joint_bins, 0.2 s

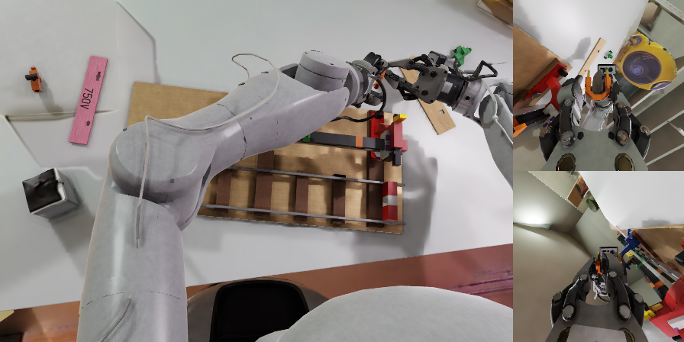R joints -46 -61 62 -42 48 28 62, 550 -188 125, 44 87 -22, -71 19 -68, 11. L joints 17 -88 5 -55 -103 15 3, 526 -167 129, 38 -71 -59, 72 -17 67, 48. Camera 155 195 868, 23 -14 -96, -3 -99 14

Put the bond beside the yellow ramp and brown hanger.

128 128 128 128 128 128 128 42 128 128 128 128 128 128 128 7
